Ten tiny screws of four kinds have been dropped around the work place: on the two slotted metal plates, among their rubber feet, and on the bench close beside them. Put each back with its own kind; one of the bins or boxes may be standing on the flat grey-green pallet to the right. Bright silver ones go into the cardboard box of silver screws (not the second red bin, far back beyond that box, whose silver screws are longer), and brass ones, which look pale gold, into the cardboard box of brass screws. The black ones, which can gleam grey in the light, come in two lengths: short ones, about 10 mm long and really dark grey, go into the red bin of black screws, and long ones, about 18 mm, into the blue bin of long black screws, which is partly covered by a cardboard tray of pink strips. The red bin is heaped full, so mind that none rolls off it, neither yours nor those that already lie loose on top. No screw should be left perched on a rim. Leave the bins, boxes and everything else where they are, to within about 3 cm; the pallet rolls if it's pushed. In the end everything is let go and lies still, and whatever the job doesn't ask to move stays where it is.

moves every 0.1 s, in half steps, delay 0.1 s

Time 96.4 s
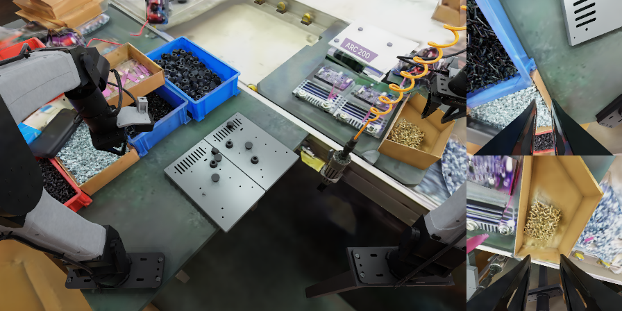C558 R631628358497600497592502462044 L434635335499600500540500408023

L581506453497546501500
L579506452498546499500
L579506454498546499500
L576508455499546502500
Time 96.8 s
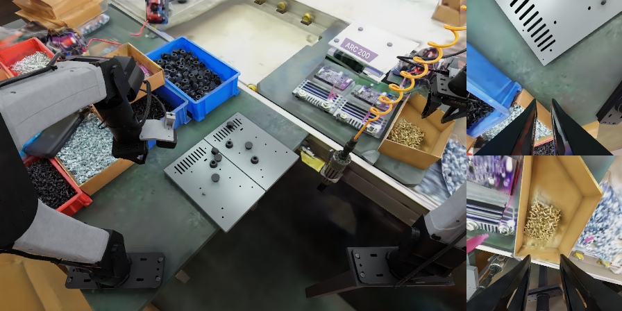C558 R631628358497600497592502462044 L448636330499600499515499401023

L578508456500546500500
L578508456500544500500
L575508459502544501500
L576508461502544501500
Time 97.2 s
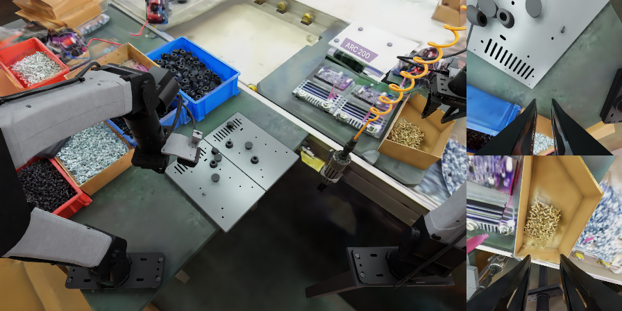C558 R631628358497600497592502462044 L462636324498600499489499401023

L571510462502542501500
L545510473502528501500
L539510477500524500500
L534512479499522502500
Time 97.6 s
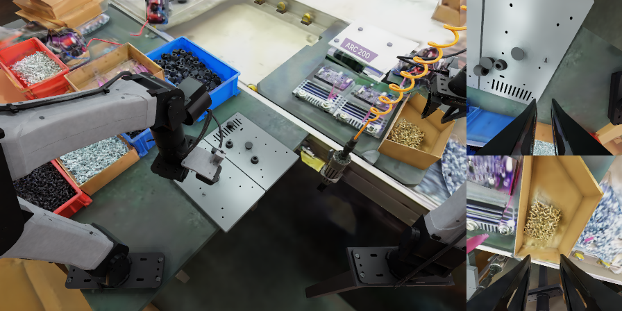C558 R631628358497600497592502462044 L472637320499600500470500405023

L537512478499524502500
L535508482500522500500
L530504488502514501500
L526502493503510499500
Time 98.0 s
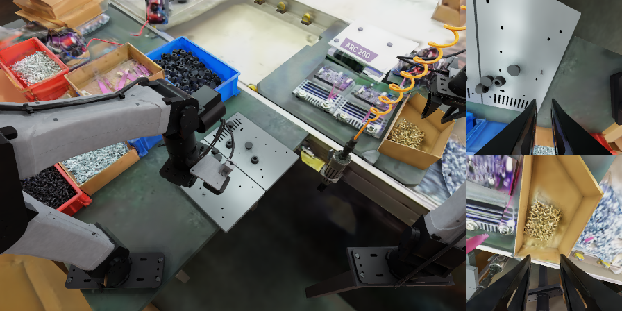C558 R631628358497600497592502462044 L477638316498600499459498409023

L524502492503506499500
L522500494
L522500494
L521500495503500499500
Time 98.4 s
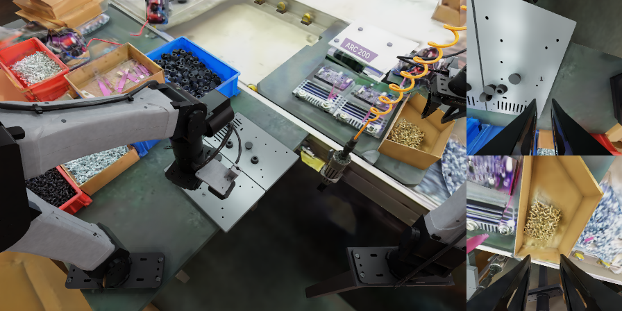C558 R631628358497600497592502462044 L480639315498600499456498410023

L519500497
L512500498
L509500499
L506500500
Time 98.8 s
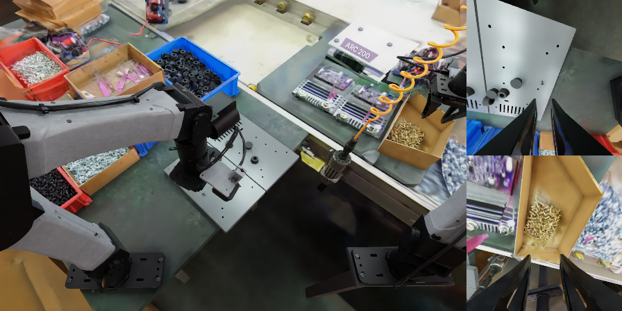C558 R631628358497600497592502462044 L482639315498600499455499411023

L506498500
L504498500
L505498498
L504500500
hold
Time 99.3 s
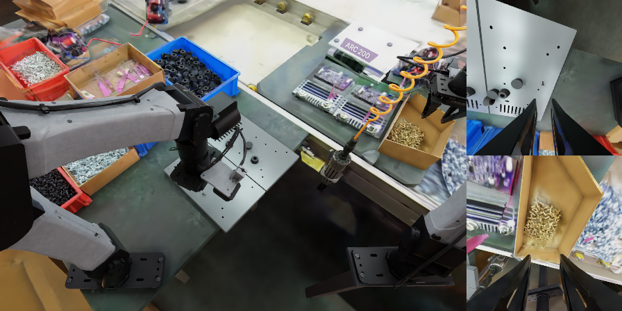C558 R631628358497600497592502462044 L483639315498600500456499410023

hold
hold
hold
hold
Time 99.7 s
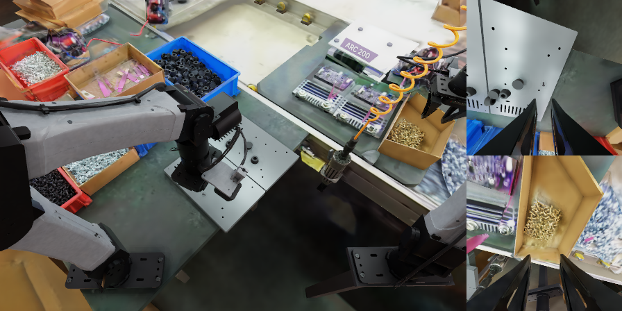C558 R631628358497600497592502462044 L483639315499600500456499410023

L500524500
L502544501
L501560498
L498552495
L499544497
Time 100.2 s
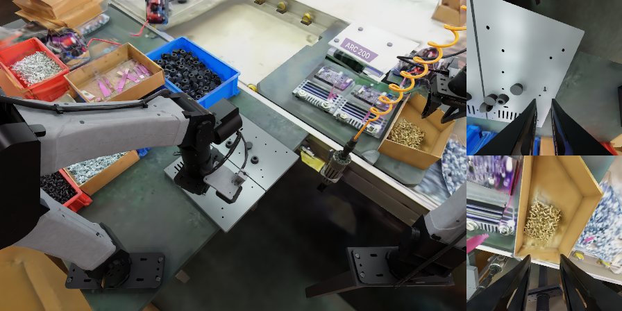C558 R631628358497600497592502462044 L483645315498600500456499410023

L500536500
L496538499
L493538495
L493530495
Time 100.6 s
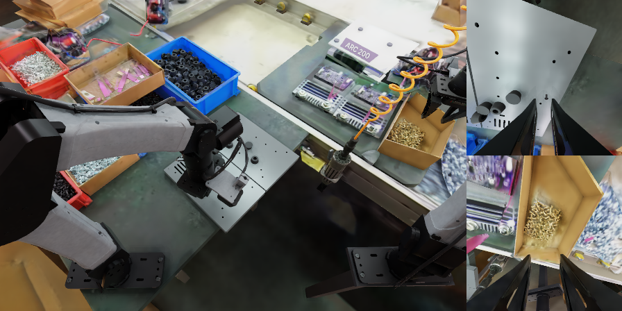C558 R631628358497600497592502462044 L484649315500600501456501410023

L493528495
L491528494
L490526492
L488520491
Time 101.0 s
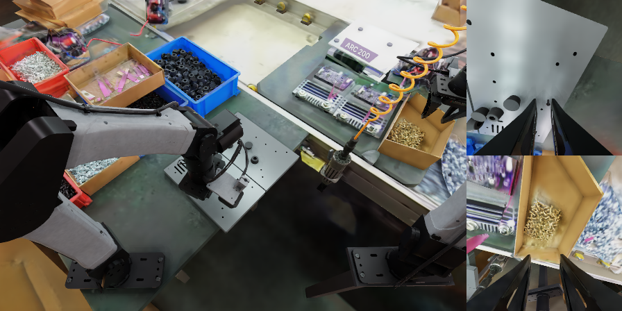C558 R631628358497600497592502462044 L485651316500600501456501410023

L490514492
L490512492
L488512491496502505500
L488512491496502505500
